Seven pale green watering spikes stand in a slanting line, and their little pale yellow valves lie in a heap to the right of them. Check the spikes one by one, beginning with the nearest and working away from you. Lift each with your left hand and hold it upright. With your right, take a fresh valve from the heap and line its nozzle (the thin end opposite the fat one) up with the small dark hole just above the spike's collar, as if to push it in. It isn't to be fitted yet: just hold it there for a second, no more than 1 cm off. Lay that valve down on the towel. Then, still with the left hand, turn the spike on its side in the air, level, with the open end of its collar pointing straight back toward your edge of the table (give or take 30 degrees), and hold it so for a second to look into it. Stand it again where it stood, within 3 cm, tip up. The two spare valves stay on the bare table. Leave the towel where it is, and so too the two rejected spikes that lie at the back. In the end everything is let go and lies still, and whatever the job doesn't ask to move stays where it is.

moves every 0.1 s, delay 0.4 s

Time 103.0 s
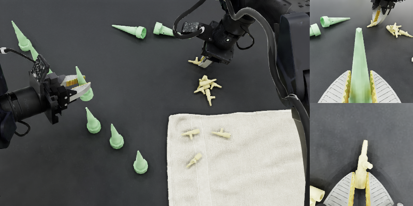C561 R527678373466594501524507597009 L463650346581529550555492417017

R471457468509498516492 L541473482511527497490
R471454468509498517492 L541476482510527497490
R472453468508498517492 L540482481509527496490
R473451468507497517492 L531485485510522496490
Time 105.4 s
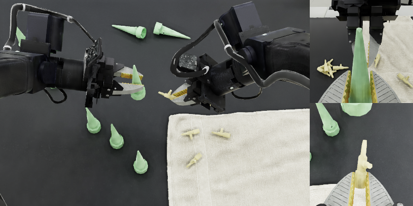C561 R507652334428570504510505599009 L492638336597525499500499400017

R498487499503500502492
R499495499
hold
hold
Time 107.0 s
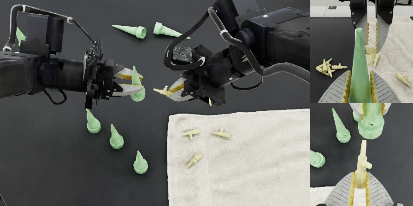C561 R505643332432573498502505600009 L492638335597525499500499400017

R498507508501497493492
R499508508501498494492
R499508507501498495492
R501508507500499496492
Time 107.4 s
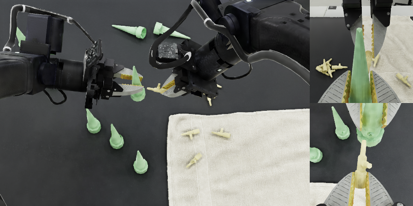C561 R502643333438579496496502600009 L492638335597525499500499400017

R502508507500499497492
R502508507500499497492
R502508506500499497492
R502506505
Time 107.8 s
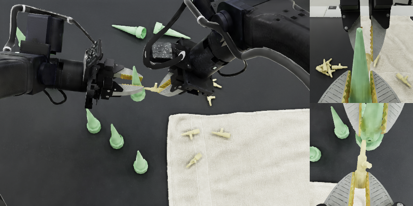C561 R501643333440580496494501600009 L492638335597525499500499400017

R502503503
R501501502
hold
hold
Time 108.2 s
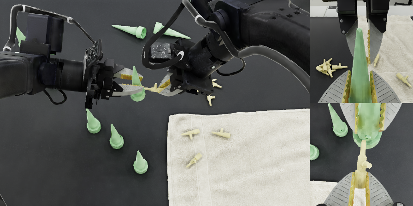C561 R501644334442581495493502600009 L492638335597525500500499400017

hold
hold
hold
hold
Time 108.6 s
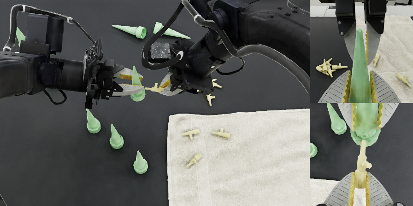C561 R501645335443582495493501600009 L492638335597525500500499400017

hold
hold
hold
hold
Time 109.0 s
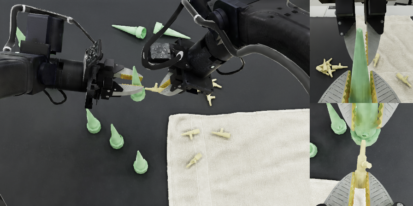C561 R501645335443582495493501600009 L492638335597525500500499400017

hold
hold
R505500500
R510500499
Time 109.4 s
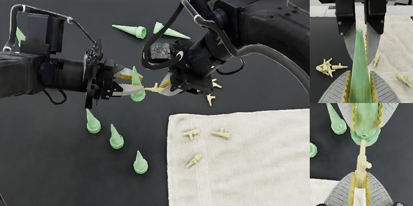C561 R501645335443582495493501600009 L492638335597525500500499400017

R520503492
R531507487501501499492
R536512477
R534510472504499499492
R532509472506499500492
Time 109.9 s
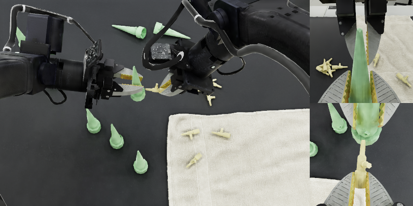C561 R501645334443582495492501600009 L492638335597525500500499400017

R532511471506499499492
R533514471505499499492
R533515471505499498492
R533516470505499498492
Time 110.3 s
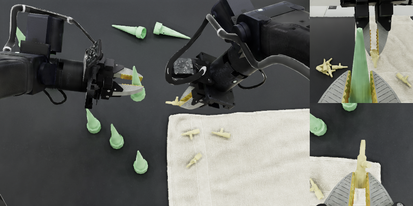C561 R512650328445583494494503600008 L492638335597525500500499400017

R532516470505498498492
R532517470505498498492
R531518471505498497492
R526524475505498497492
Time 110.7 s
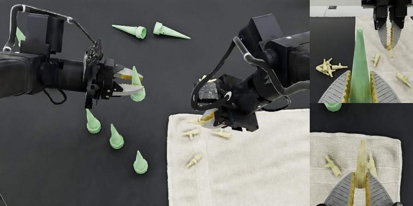C561 R523655320445584496494501600008 L492638335597525500500499400017

R521530480505498498492
R513534485503498498492
R507534488
R504528489
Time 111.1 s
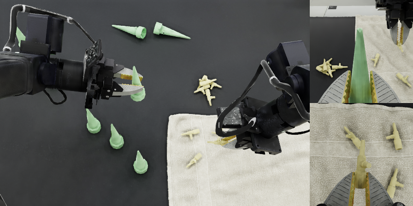C561 R533661312447585499495498600008 L492638335597525500500499400017

R504520488
R504511490
R503508491
R503507491
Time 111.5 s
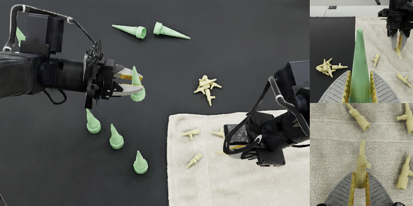C561 R536670310447585503493493599008 L492638335597525500500499400017

R504507490
R504506490498501500520 L500500500489498501490
R503505491498501500520 L500500500479495501490
R502499494499500500514 L500499501467492502490
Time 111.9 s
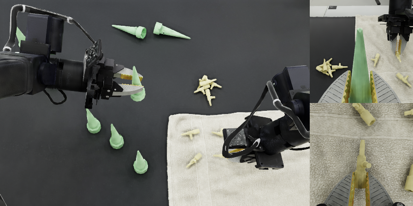C561 R536672310448585502492493599008 L492638335597525500500499400017

R501493497 L500500501458490502490
R501485498 L500499501459490502490
R501478501 L500499501464491502490
R501474507505501500500 L500500500470493502490
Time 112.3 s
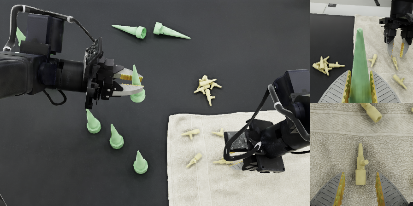C561 R537674308448585501493494600027 L492638335597525499502488401017

R501475512506501500500 L500499500476494501490
R501479511505501500500 L500499500481495501490
R501482510504501500500 L500499500481496501490
R501482509504501500500 L500499500481496501490
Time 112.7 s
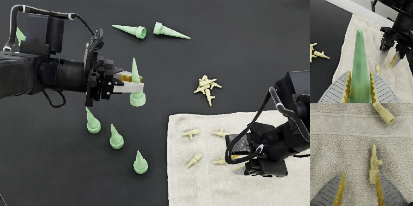C561 R537671305448585497492499600027 L492638335597525499511454412017

R501482509504501500500 L500499500479495501490
R501481509504501500500 L501499501479495501490
R501483509504501500500 L501499501480495501490
R501486509505501500500 L501499501472493501490
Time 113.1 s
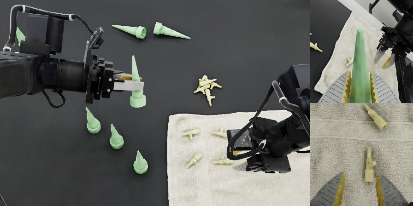C561 R537667305448585498492498600027 L492639335597525499516437424017

R501488509505501500500 L501499501464491502490
R501489508504501500500 L500499500456489503490
R501490507503501500500 L500499499453489503490
R501490507503501500500 L501499499455489503490
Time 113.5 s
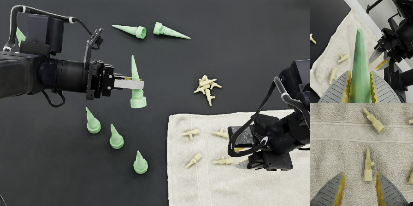C561 R537664306448585498492498600027 L492639335597525499519423439017

R501491508504501500500 L501499500458490502490
R501493506503500500500 L501499501470493502490
R501496503 L501499500482496501490
R500498502 L501498501491498500490
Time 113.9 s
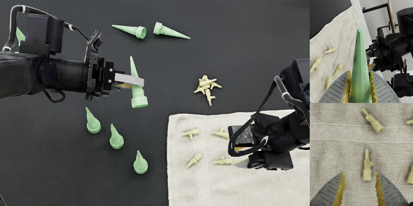C561 R537664306448585498492497600027 L492639335597525499524406475017

L501498501496499500490
L501498501
hold
L501498501
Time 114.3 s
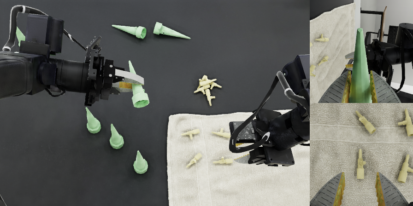C561 R537662308448585501493494600027 L491639335597525499525403504017

L501498501
hold
hold
hold
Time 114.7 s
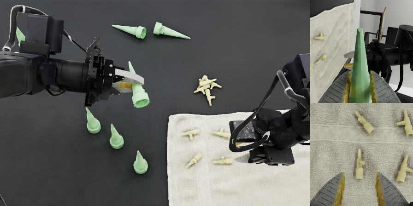C561 R537661308448585501493494600027 L491639335597525499525404508017

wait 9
L500500500512503499490
L500500500524506499490
L500500499538509498490
L500501499547512497490
L500501499553513497490
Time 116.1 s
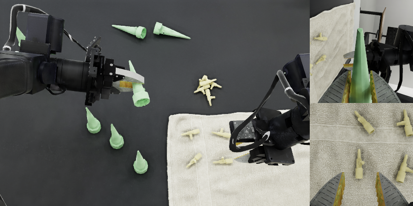C561 R537661308448585501492494600027 L492639336597525499525403507017

L499503498555514497490
L499503498557515497490
L499503498558515497490
L494503500543509499490
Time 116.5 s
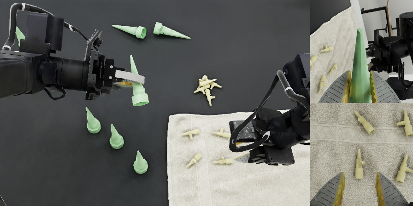C561 R537661308448585501492494600027 L492638336597525499524407472017

L489504502528503501490
L476504507519495503490
L465506511516488504490
L455510514515484506490
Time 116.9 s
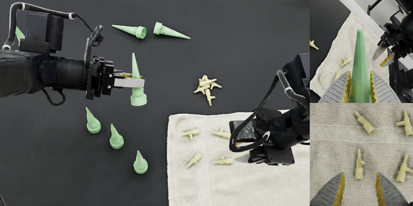C561 R537661308448585501492494600027 L492637336597525499516436425017

L453515513511482507490
L453518513511482507490
L453520513510481507490
L454524512509481507490
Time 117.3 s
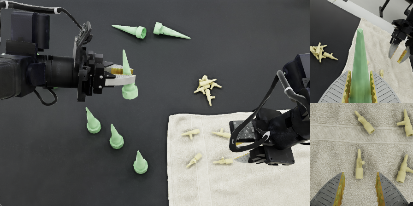C561 R537661308448585501492494600027 L488635338597525507518456412017

L455527511509481506490
L458533509508481506490
L462539507506482505490
L469546504502482504490
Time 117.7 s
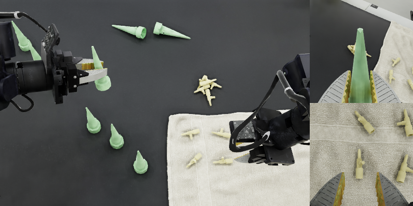C561 R537661308448585501492494600027 L472636344591527532538476411017

L474554502498483503490
L477560500493485501490
L478562500492487501490
R500500502499503499500 L479562499490490500490
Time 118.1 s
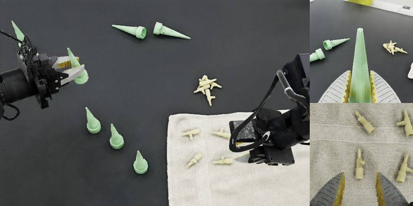C561 R537661308448585501492494600027 L460639348582522553554499416017

R499500505497505498500 L480562498489493499490
R499501512492511496500 L484554496490494499490
R497502517489516495500 L488545495492496499490
R497503519486520493500 L492530496494497499490
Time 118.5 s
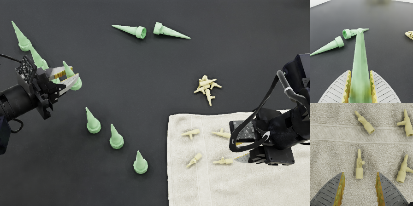C561 R537661308448585501492494600027 L455651350575520563563506422017

R497503520485522492500 L492523497495497500490
R498503521485524491500 L493517497495497500490
R498504521485525490500 L493515497495497500490
R498504521486526490500 L493515496495497500490
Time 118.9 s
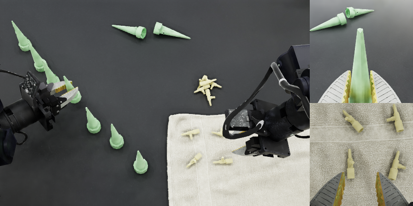C561 R537661312451587500501500600027 L452664350573523564565502424017

R498504521487527490500 L493515497495497500490
R499504521488527489500 L493515497495497500490
R498504521488527489500 L494513497496498500490
R498505521489527489500 L496509497497499500526
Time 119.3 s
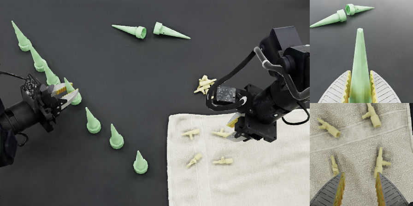C561 R535662320459591497522514597027 L452665350573523564566502424017

R499506521490528488500 L498505498499499500526
R499506522491528488500 L498503497499500500519
R499505522492528488500 L498501496
R499505522493528488500 L490496490
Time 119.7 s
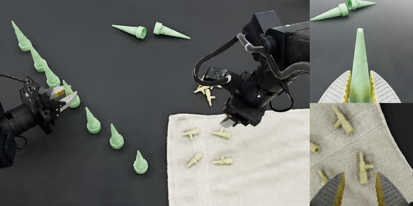C561 R534663327468594494546521586027 L450667350572524565567500426019

R498505522494528487500 L485492484
R498506522495528487500 L476485485502500500500
R499507522495528487500 L472475491506500500500
R500506521497527487500 L474476504507500501500
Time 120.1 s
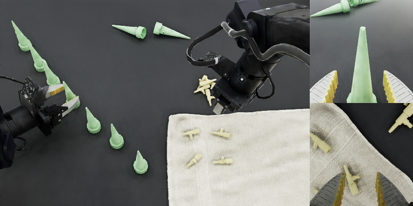C561 R533664335477597493569522569027 L449669349571526565568498426041

R500506519498525488500 L480479513507500501500
R500505515499521490500 L486481519507501501500
R500505512499518491500 L488483519506501500500
R501504510500515492500 L490486515504501500500
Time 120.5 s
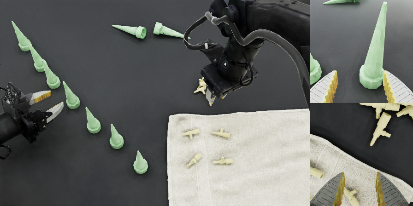C561 R531665342486599491586516549027 L439669346568529568572494431041

R500504509500513493500 L492488512504501499500
R500504507500510494500 L494490510503501499500
R500504506500509495500 L496492508
R500504504500507496500 L496494507501501498500
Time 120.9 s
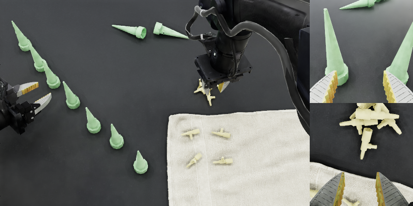C561 R530666347493599492595509531027 L433666351566528570574497432041

R500503504500507496500 L496495506
R499503503500505496500 L498496505500501498500
R499504503500505496500 L499496504
R499504503500505496500 L499497503
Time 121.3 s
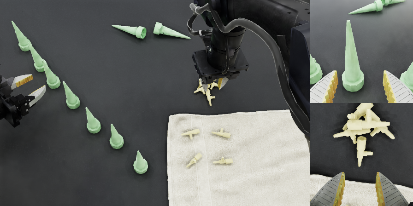C561 R530667349496600492598505521027 L430664354565526572574500433041

R500504502500504496500 L500497502
R500503501500503497500 L500497502
R500503500500502498500 L501497501
R500503500 L502497500
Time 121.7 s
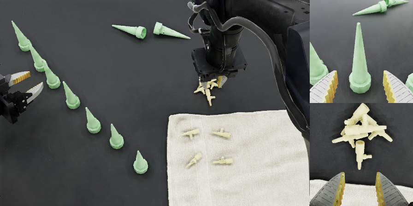C561 R530667350498600492599503517027 L429664356564526572575500434041

R500503500 L502497500
R499502500 L502497500
L502497500
L501498499
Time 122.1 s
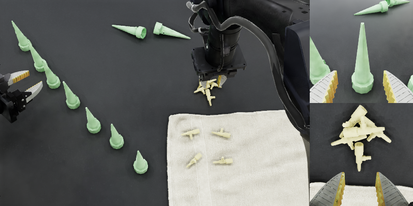C561 R530667351499600492599502514027 L428664357564526572575500434041

hold
hold
hold
hold
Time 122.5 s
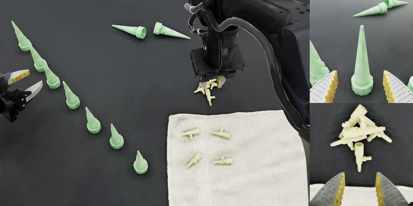C561 R530668351500600492599501514027 L429663357565526572574500433041

hold
R500506500
R499511500
R499522499 L501501501
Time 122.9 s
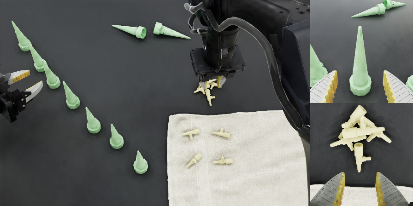C561 R530668351500600492599501514027 L429663356566525571574499432041

R500531497499499499500 L502502502
R501533492497499499500 L509507507
R503529489496499499500 L514510512
R503520490497499499500 L514510511
R503512492 L515509511
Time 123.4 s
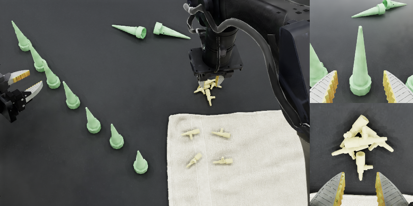C561 R529670353499600495599501514027 L429663356566525571574498432041

R502508492 L512506512
R502507493 L511506512
R502507493 L511505510
R502506494 L510505509
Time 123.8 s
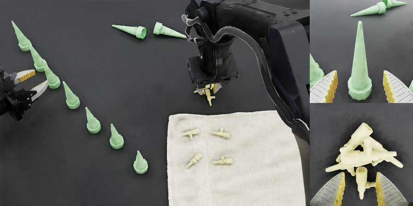C561 R529677352500600494599501514027 L431666359566524571573498432041

R502506494 L510504509
R501506495 L509504509
R501505495 L509504509
R501504495 L507503507
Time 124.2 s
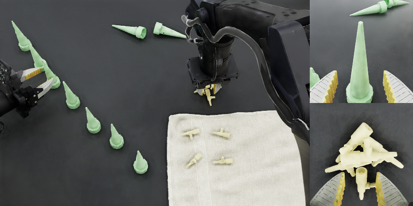C561 R529677352500600494599501514027 L434667361566525571573497432041

R501503496 L506502505
R501503497 L505501503
R501503496 L505500503
R501503496 L505500503
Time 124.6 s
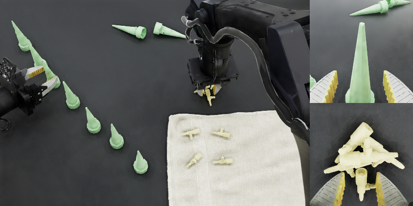C561 R529678352500600493599501514027 L435669363566525571574497432041

R501503496 L504501502
R501503496
R501503497
R501501498
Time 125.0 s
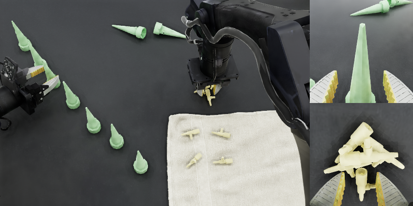C561 R529678352500600493599501514027 L436669364566525571574498433041

hold
hold
R501501499500500500473 L500500499500500500460
R501501499500500500473 L500500499500500500460
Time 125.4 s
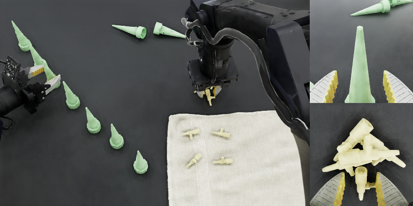C561 R529678351501600492599500514027 L436669365565525572574499433041

R499501499500501501489 L500500499500500500483
R499500499499501501489 L500500499500500500484
R499500499499501501490 L500500499500500500484
L500492499
